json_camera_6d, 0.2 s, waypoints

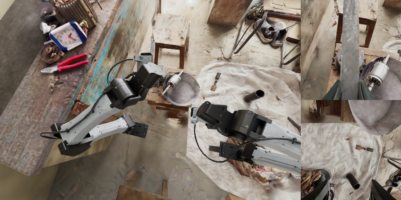R 277 55 598, 13 -16 98, 3 -99 -17, 47. L -1 -127 576, 21 -56 80, 97 3 -23, 20. Camera 797, -11 -30 -95
{"right": {"position": [0.277, 0.055, 0.598], "rotation": [-0.991, -0.048, 0.122, 0.027, -0.985, -0.170], "gripper": 0.047}, "left": {"position": [-0.001, -0.127, 0.576], "rotation": [-0.107, -0.826, -0.553, 0.972, 0.029, -0.232], "gripper": 0.020}}

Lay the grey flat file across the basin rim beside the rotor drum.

{"right": {"position": [0.277, 0.055, 0.597], "rotation": [-0.991, -0.048, 0.122, 0.027, -0.985, -0.170], "gripper": 0.048}, "left": {"position": [0.026, -0.113, 0.608], "rotation": [0.020, -0.833, -0.553, 0.964, 0.163, -0.211], "gripper": 0.000}}
